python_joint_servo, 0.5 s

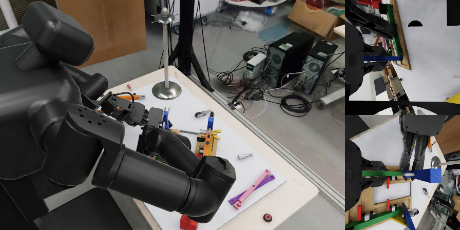R joints -57 -37 98 -115 -91 28 -47, 338 22 33, 36 35 -86, 69 -72 0, 20. L joints -17 58 -60 -128 -144 -27 -24, 406 76 89, 70 -53 -48, 69 68 26, 19. Camera -52 -630 977, 40 59 -70, 83 -56 0
right.servo_j([-0.991, -0.651, 1.709, -2.006, -1.583, 0.496, -0.821])
right.gripper.move(0.020)
left.servo_j([-0.304, 1.021, -1.039, -2.232, -2.520, -0.464, -0.421])
left.gripper.move(0.019)

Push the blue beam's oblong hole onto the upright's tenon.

right.servo_j([-0.990, -0.653, 1.710, -2.004, -1.582, 0.494, -0.824])
right.gripper.move(0.000)
left.servo_j([-0.303, 1.021, -1.042, -2.232, -2.519, -0.455, -0.413])
left.gripper.move(0.032)
